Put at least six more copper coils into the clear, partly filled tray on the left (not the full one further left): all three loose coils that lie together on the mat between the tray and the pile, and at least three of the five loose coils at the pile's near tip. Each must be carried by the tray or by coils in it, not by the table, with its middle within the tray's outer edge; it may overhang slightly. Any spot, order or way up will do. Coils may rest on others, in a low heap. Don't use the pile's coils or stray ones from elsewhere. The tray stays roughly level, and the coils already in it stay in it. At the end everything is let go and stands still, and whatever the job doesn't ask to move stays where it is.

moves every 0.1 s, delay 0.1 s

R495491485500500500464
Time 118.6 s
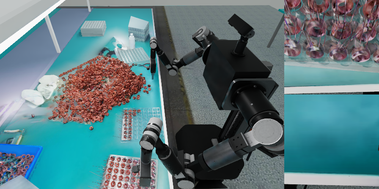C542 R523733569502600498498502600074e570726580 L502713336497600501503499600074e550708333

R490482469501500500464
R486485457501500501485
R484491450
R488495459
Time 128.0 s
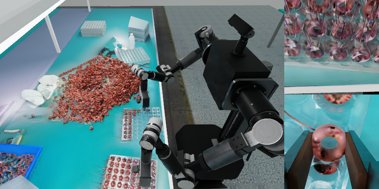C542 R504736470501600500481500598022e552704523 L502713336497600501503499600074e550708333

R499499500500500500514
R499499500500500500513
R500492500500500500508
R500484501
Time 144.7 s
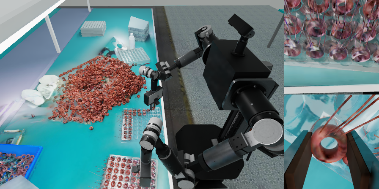C542 R520735470500600500424500435024e549707534 L502713336497600501503499600074e550708333

hold
hold
hold
hold
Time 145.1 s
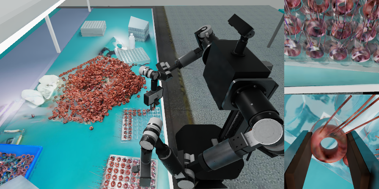C542 R520736470500600500424500435024e550707533 L502713336497600501503499600074e550708333

R500499500500500500514
R500499501500500500511
R499493501500500500507
R499486500
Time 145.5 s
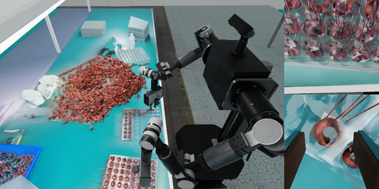C542 R520735470500600501424500435036e550707533 L502713336497600501503499600074e550708333

R491483512
R483483524
R476492536
R471500544
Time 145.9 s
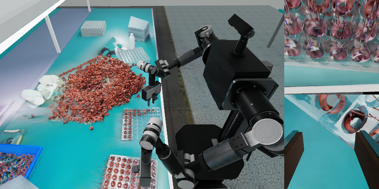C542 R515729478500600500424500434038e546704537 L502713336497600501503499600074e550708333

R469502547
R469502547e496502529
R470502546e498502526
R472502543
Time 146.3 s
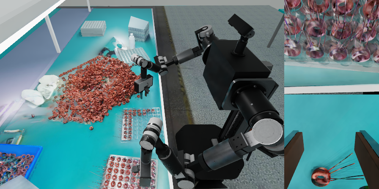C542 R502729498500600500425500434038e543704551 L502713336497600501503499600074e550708333

R478501534
R484501526
R492500513
R498500503e502502497
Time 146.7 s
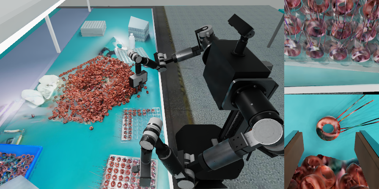C542 R493730511500600501424500435038e541703560 L502713336497600501503499600074e550708333

Re503503495
hold
hold
hold
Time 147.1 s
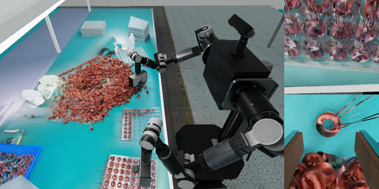C542 R493730511500600500424500435038e542704560 L502713336497600501503499600074e550708333

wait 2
R501513500
R501526501
R501524501
R501518501
R501512501
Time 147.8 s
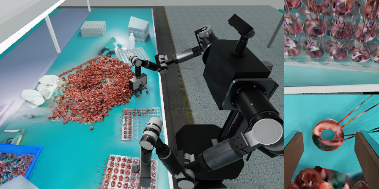C542 R493739511500600500424500435038e545707560 L502713336497600501503499600074e550708333

R501509500e507507494
R500505500500500500473e506506493
R501502499500500500473
R500500500500500500490
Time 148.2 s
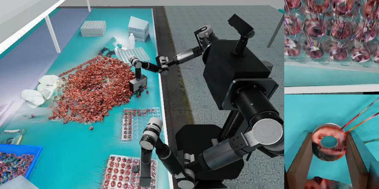C542 R493742512500600501424500435022e547710559 L502713336497600501503499600074e550708333

R500500500500500500490
R500500500500500500490
hold
R501483499
R501465498
R507469477
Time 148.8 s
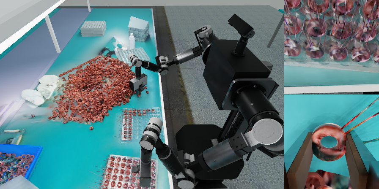C542 R494735512500600501424501435022e545707556 L502713336497600501503499600074e550708333

R515477458
R519489450
R520498446e510500455
R522500445e513500454
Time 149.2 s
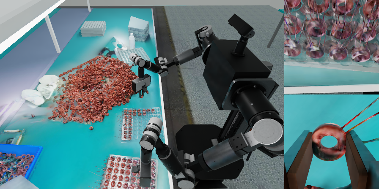C542 R500729494500600501424500435022e544704544 L502713336497600501503499600074e550708333

R523501445
R521501447
R521501448
R515508465
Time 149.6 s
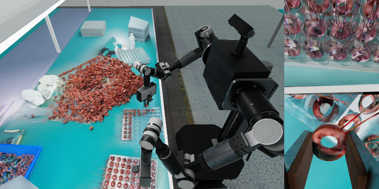C542 R510730468500600501424500435022e550703526 L502713336497600501503499600074e550708333

R509515479
R504514491
R502511498
R501506500
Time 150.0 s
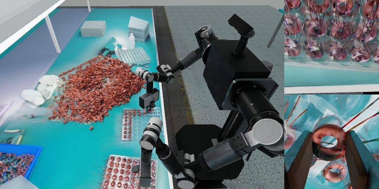C542 R512735462500600500424500435022e553703521 L502713336497600501503499600074e550708333

hold
hold
hold
R500499500500500500514
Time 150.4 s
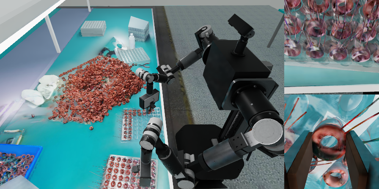C542 R512736462500600500424500435022e553704521 L502713336497600501503499600074e550708333

R500499500500500500513
R499493500500500500540
R500486500500500500539
R500472502500500500517
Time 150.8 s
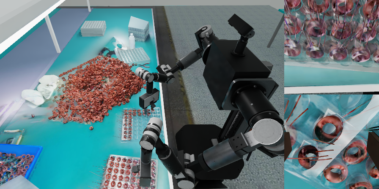C542 R512734462500600501424500435064e552702521 L502713336497600501503499600074e550708333

R499460504
R499461505
R499466507
R499482504e491490503
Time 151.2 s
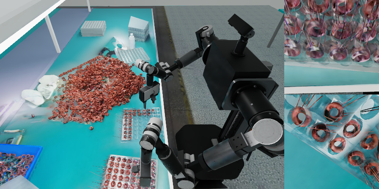C542 R512717465500600501424501435073e548696520 L502713336497600501503499600074e550708333

R499496500
hold
hold
hold
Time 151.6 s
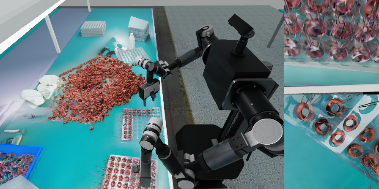C542 R512716465500600501424500435073e546694520 L502713336497600501503499600074e550708333

hold
hold
hold
hold
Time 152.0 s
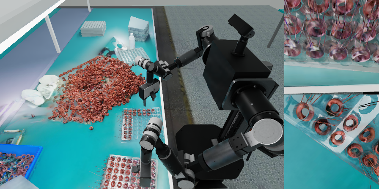C542 R512715465500600501424500435073e546694520 L502713336497600501503499600074e550708333

hold
hold
hold
hold
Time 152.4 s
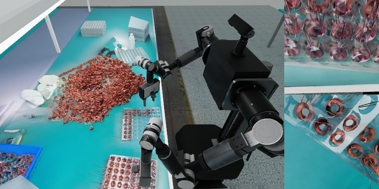C542 R512715465500600501424500435073e546694520 L502713336497600501503499600074e550708333

hold
hold
hold
hold
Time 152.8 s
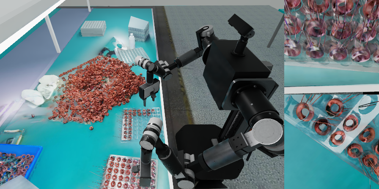C542 R512715465500600501424500435073e546694520 L502713336497600501503499600074e550708333

done
